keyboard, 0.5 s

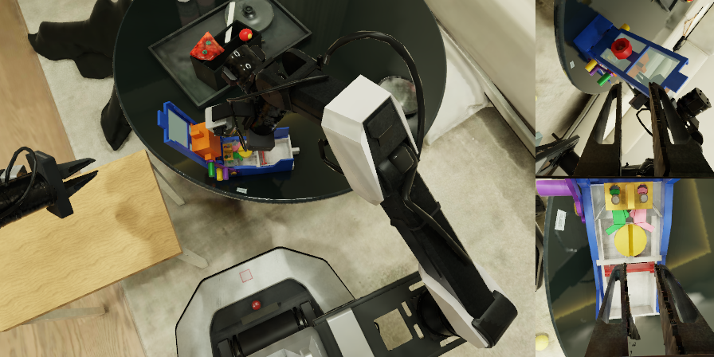R -38 630 320, -31 95 4, -8 -6 99, 18. L -313 535 213, 54 56 63, 1 -75 66, 21. Camera 742, 0 94 34, 100 0 0

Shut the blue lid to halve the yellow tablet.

R> a51 r108 s15 i23 e22 j8 x1 L> x1
